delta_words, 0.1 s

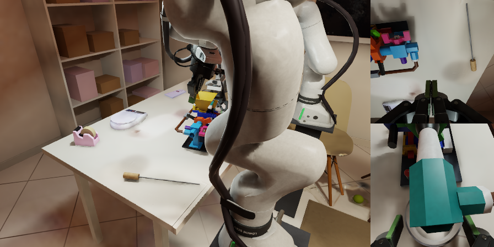R 151 612 1209, -28 70 -66, -92 0 39, 86. L 26 359 856, -21 98 1, -40 -7 -91, 0. Camera 642, 0 48 88, 100 1 0

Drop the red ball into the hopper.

R left 3 up 5 near 1 tipaway 0 L right 0 open 1
